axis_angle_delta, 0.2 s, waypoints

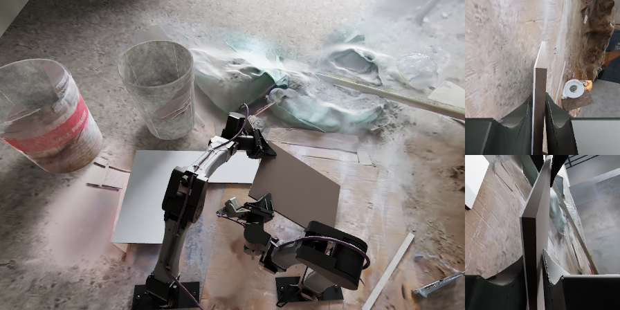R 272 -108 132, 99 -16 -3, -4 -42 91, 12. L 445 -150 138, 17 -90 -40, -9 -42 90, 10. Camera -98 35 950, 55 -4 -83, -5 -100 1

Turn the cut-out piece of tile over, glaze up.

right position: 0.1 0.3 0.3; rotation: 0.28 -0.28 0.92 1.1; gripper: 0.0
left position: 3.0 2.1 0.3; rotation: 0.17 -0.16 0.97 6.8; gripper: 0.0
